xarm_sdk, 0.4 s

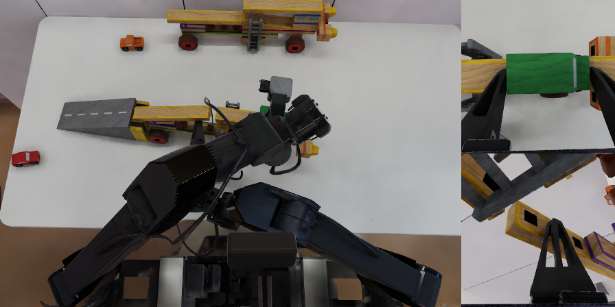R 352 104 120, 100 -1 -1, 0 49 -87, 0. L 339 -60 171, 61 -9 -79, -14 -99 0, 73. Camera -1 33 954, 32 0 -95, 0 -100 0
right.set_servo_cartesian([352.5, 104.1, 119.9, -90.4, 29.4, -90.5])
right.set_gripper_position(0)
left.set_servo_cartesian([339.2, -59.7, 171.3, 179.9, -38.2, -8.0])
left.set_gripper_position(643)

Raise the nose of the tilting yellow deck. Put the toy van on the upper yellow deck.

left.set_servo_cartesian([329.4, -53.8, 224.4, 177.9, -39.4, -6.7])
left.set_gripper_position(699)
